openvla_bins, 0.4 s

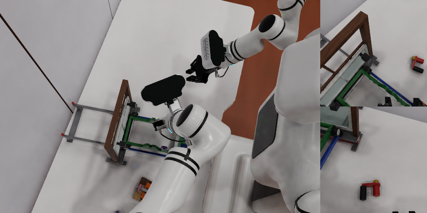R 97 -102 1001, -56 24 79, -4 -96 27, 18. L 15 37 864, -17 0 99, 91 -37 16, 40. Camera 949, 0 -37 -93

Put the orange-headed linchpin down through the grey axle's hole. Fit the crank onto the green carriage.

123 142 126 128 127 126 74 125 164 115 112 126 94 166
